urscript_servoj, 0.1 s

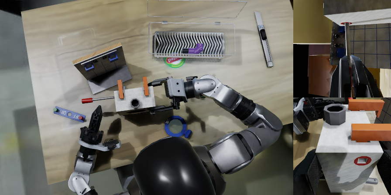R joints -2 -51 7 -32 39 19 43, 220 -51 113, 32 91 -26, 94 -33 0, 60. L joints 6 23 9 -9 80 -47 26, 255 91 107, 71 -67 23, 25 -8 -97, 2. Camera 100 19 931, 15 -8 -99, -46 -89 0
servoj([-0.0425, -0.8816, 0.1219, -0.5526, 0.6837, 0.3283, 0.7498]) # right
rq_move(69) # right
servoj([0.0975, 0.4035, 0.1637, -0.1595, 1.3891, -0.8217, 0.4573]) # left
rq_move(249) # left

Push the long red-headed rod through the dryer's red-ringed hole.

rq_move(197) # right
servoj([0.0671, 0.4631, 0.1993, -0.0832, 1.3462, -0.8539, 0.4957]) # left
rq_move(250) # left
